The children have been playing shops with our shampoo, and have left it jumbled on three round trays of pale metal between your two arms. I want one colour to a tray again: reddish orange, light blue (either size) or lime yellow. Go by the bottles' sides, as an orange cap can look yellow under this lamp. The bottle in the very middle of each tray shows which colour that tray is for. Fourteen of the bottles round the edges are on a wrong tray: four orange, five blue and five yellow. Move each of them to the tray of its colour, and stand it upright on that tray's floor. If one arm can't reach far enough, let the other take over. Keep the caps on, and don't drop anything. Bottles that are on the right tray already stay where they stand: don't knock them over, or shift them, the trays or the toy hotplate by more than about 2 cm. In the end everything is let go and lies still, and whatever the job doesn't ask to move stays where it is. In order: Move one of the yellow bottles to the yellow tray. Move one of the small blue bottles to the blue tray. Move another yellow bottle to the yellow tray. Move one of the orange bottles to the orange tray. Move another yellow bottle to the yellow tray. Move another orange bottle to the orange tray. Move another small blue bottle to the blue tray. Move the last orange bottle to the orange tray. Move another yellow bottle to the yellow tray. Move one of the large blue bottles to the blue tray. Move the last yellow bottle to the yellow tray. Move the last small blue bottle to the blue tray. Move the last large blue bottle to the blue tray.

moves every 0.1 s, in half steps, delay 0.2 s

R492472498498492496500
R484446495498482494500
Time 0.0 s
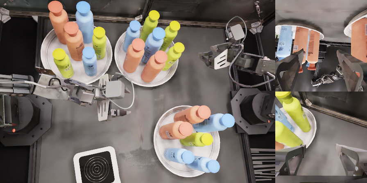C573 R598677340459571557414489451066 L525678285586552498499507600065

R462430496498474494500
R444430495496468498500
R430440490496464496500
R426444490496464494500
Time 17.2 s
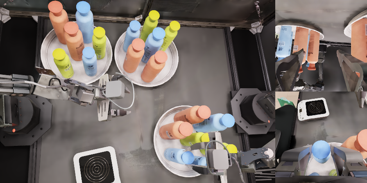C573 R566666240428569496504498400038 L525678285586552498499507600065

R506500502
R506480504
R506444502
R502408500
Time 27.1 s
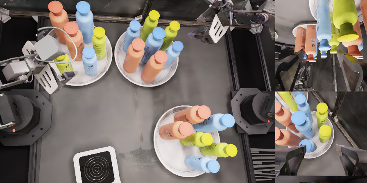C573 R573649347452583529448500415065 L475657312562564546441499581065

L467486524496482502500
L467486524496480502500
L475498523494484508500
L485508519491488512500
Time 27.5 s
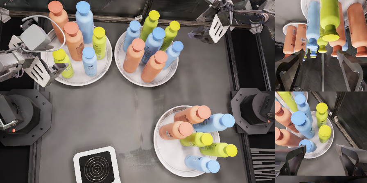C573 R573649347452583529448500415065 L467655316556565551431501573065

L491514518491492512500
L497514514496494508500
L501514510
L504516508
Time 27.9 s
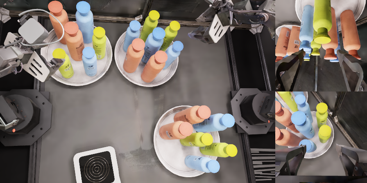C573 R573649347452583529448500415065 L464656318549570552427501568065

L506522506
L506522506
L504518504
L502514504
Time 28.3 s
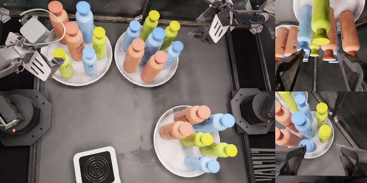C573 R573649347452583529448500415065 L465657319549569553426501567065

L502512502
L502510502
L500510504
L502510502
L500506502
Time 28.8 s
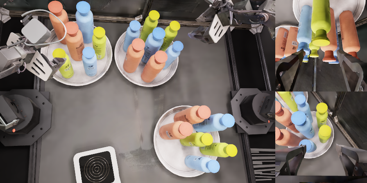C573 R573649347452583529448500415065 L465658320548570553426500567065

hold
hold
hold
hold
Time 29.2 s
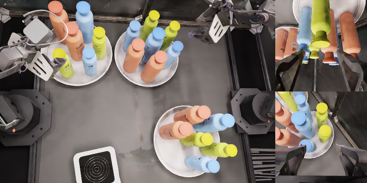C573 R573649347452583529448500415065 L465659320548570553426500567065

L504524506
L507548512
L507550512
L507540510
L504522504500500500460
L502508502500500500460
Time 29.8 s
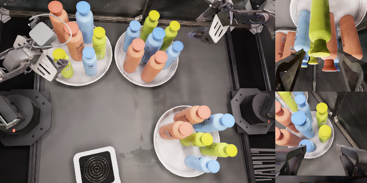C573 R573649347452583529448500415065 L466666322547571553426500567065

L502500502500500500460
L500500500500500500466
L500500500500500500467
L500500500500500500467
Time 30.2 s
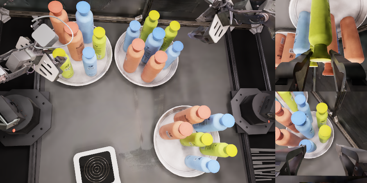C573 R573649347452583529448500415065 L467668322547571552426500567033

hold
L500482500
L500462500
L502424502
L506392504
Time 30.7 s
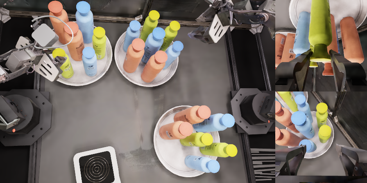C573 R573649347452583529448500415065 L466668322547571552426500567033

L506414502504502496490
L506450500
L504474502
L504478502
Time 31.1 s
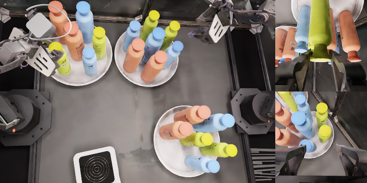C573 R573649347452583529448500415065 L466657322546573552426499567033

L504478502504500494490
L504480502
L504484502
L502488502
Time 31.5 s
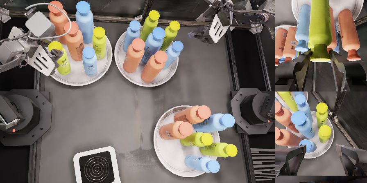C573 R573649347452583529448500415065 L466656322546572552426499567033

L502492500
hold
hold
hold
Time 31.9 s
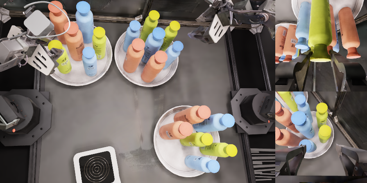C573 R573649347452583529448500415065 L466655322547571552426500567033

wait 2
L517500477500512500490
L532500456500526500490
L547502436498536502490
L550506432498536502490
L554506433500536502490
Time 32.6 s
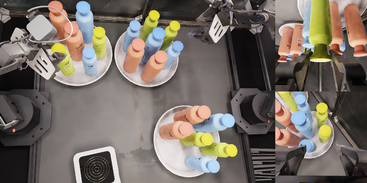C573 R573649347452583529448500415065 L470653318553570548432500574033

L553508437500536502490
L555508439500534504490
L557508443500530504490
L561504443500528502490
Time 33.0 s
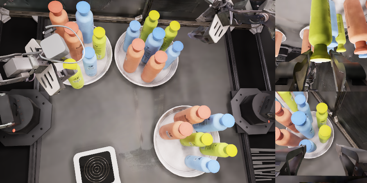C573 R573649347452583529448500415065 L480653306562570535451500587033

L563502445500524500490
L563502445500522500490
L563502445502520502490
L563502447502516502490
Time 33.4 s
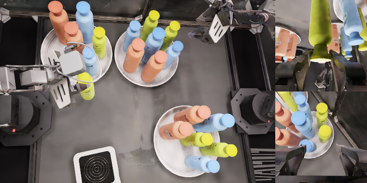C573 R573649347452583529448500415065 L490654296567571524465501594033

L563502447502514500490
L565500447502512500490
L565500449502510500490
L565498449502508500490
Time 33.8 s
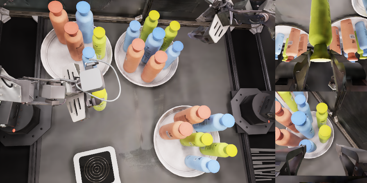C573 R573649347452583529448500415065 L502654286568571517474501597033

L563498449502506500490
L563500449502506500490
L563500449504506500490
L565498449
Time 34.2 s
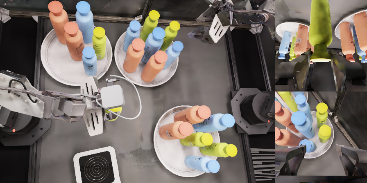C573 R573649347452583529448500415065 L513654276569571514478501598033

L565498449
L563496449
L563496451
L563494451502498498490
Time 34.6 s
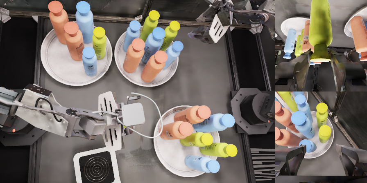C573 R573649347452583529448500415065 L523655268569571514480500598033

L562496453
L562494455
L562494455
L564494457502498500490
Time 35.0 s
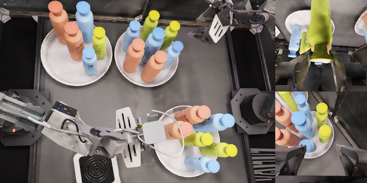C573 R573649347452583529448500415065 L537655257569571514479501598033

L564492457
L564488459502496498490
L566486461
L570486468502496496490
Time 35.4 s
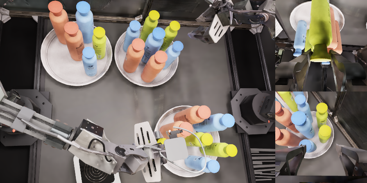C573 R573649347452583529448500415065 L549656249568572515479500598033

L571484474
L573486486500494498490
L575484492500494498490
L560494503
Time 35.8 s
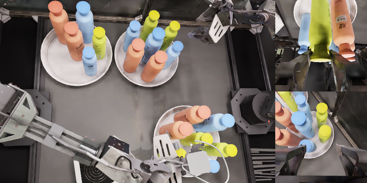C573 R573649347452583529448500415065 L562656242568572516477500597033

L546502510
L523514515
L509518514
L501514512
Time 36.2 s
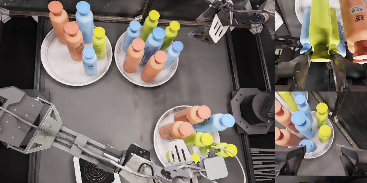C573 R573649347452583529448500415065 L572660239567572518475500597033

L497512514
L493510514
L493506514
L493506514
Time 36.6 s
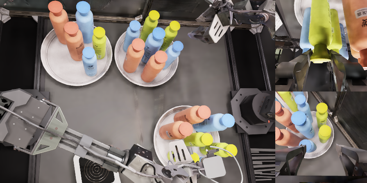C573 R573649347452583529448500415065 L574664239568571517475500597033

L493504516
L493504516
L493504516
L493500516
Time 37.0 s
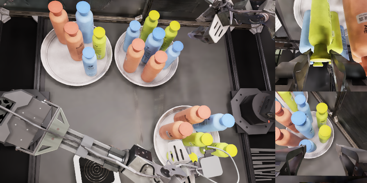C573 R573649347452583529448500415065 L574668239568571517475500597033

L491498516
L489500515
L489498515
L489500515
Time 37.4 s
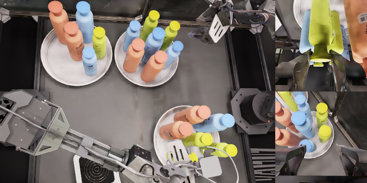C573 R573649347452583529448500415065 L575668239569570517476500597033

L489500515
L491498514
L489500515
L491500514
L491500514502496502533
L491500514502496502533
L491498514500496502528
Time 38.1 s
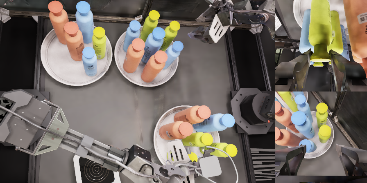C573 R573649347452583529448500415065 L574668239569570517476500597035

L495494510500498500509
L498488506
L498488502
L498486500
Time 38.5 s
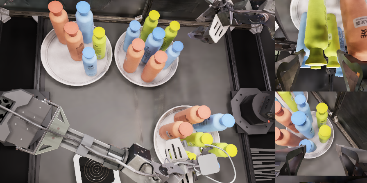C573 R573649347452583529448500415065 L573670241567571519474499597064

L474460493500506498500
L451434485500514500500
L436420491498524502500
L432418497498532504500
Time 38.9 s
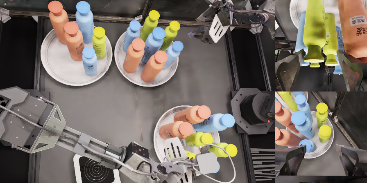C573 R573649347452583529448500415065 L571667242568571518475499597064

L439434521498530506500
L450448539498524504500
L455464556496520504500
L455474558498518506500
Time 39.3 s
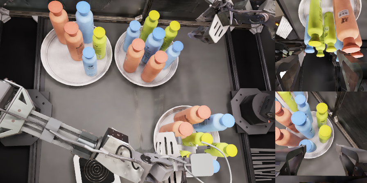C573 R573649347452583529448500415065 L560652243568573506494498600064

L453486558498518506500
L453496558498518506500
L455508554498514506500
L464516546496510506500
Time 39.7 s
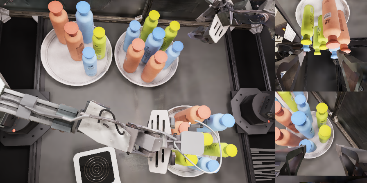C573 R573649347452583529448500415065 L551647253567575497506498600064

L470520537498508504500
L487526527498506504500
L501528518498506504500
L507532514498506504500
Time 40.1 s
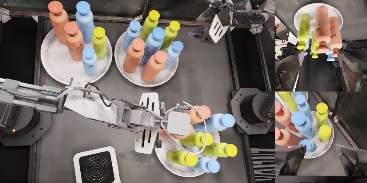C573 R573649347452583529448500415065 L544648262565576493512499599064

L508528508
L514526503
L518526497
L522526495
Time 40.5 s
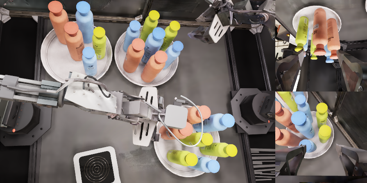C573 R573649347452583529448500415065 L543649265564576491515499599064

L526524493
L526520493
L520514493
L518512495
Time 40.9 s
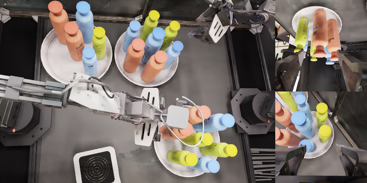C573 R573649347452583529448500415065 L545651265564577491515500599064

L514512495
L514512495
L512512495
L512512495
L510510497
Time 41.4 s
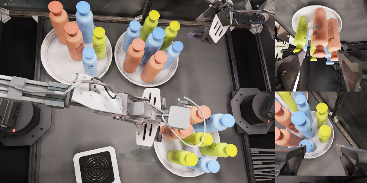C573 R573649347452583529448500415065 L546652265563577491515500599064

L506504496
hold
hold
hold
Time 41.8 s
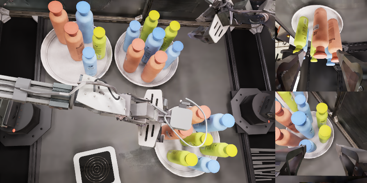C573 R573649347452583529448500415065 L547653264563577490516500599064

hold
L526510495
L553520491
L569526487
L571528486
L567522487
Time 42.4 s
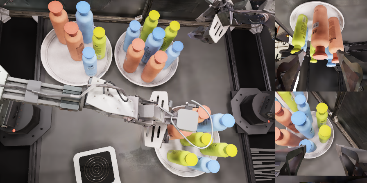C573 R573649347452583529448500415065 L553656264563577490516500599064

L563522487
L551514489
L541510490
L522502493500500498460
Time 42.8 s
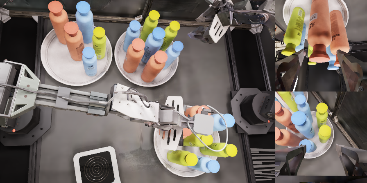C573 R573649347452583529448500415065 L565661262563577490516500599064

L508496494500500498460
L500494496498500498460
L498494496498500498463
L500494496500500498463
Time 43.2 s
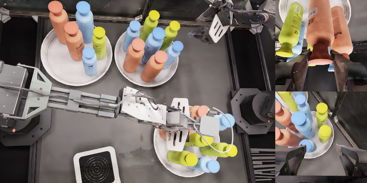C573 R573649347452583529448500415065 L569662262563577490516500599037

L498494496500500498463
L498474496
L498456498
L500420496
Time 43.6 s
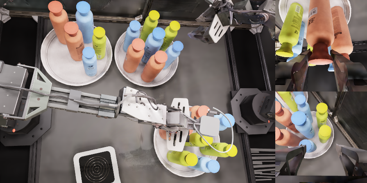C573 R573649347452583529448500415065 L569662261563577490516500599037

L502384496
L502402496498500494490
L500434496498500494490
L498458496498500494490
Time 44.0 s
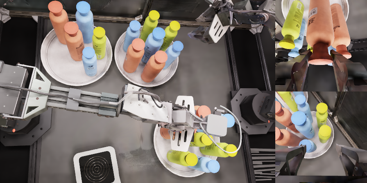C573 R573649347452583529448500415065 L569654262561579491516499599037

L498464494498500492490
L498466496498500492490
L498466496498500492490
L498468496498500494490
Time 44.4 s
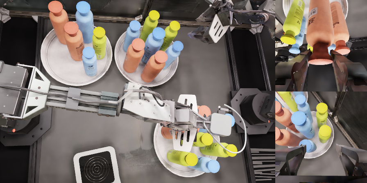C573 R573649347452583529448500415065 L569652262561579491516500599037

L500474498
L500484500
L498494500
hold
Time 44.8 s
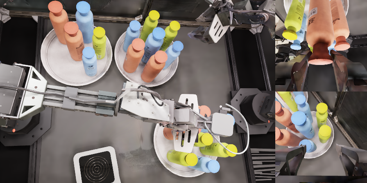C573 R573649347452583529448500415065 L569649261563577490516500599037

hold
hold
L475500511500498500490
L451500522
L430504532502494502490
